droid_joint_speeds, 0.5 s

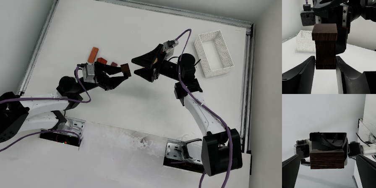R joints 24 80 46 27 -51 85, 268 -7 286, 23 97 -10, -6 -9 -99, 86. L joints -36 71 16 78 25 -14, 233 39 272, 43 -83 34, -90 -43 8, 29. Camera -31 -84 998, 26 5 -96, 21 -98 0

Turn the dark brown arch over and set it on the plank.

[0.09, 0.03, 0.02, 0.01, -0.02, -0.01, 0.00, 0.00, 0.00, 0.00, 0.00, 0.00, 0.00, 0.85]
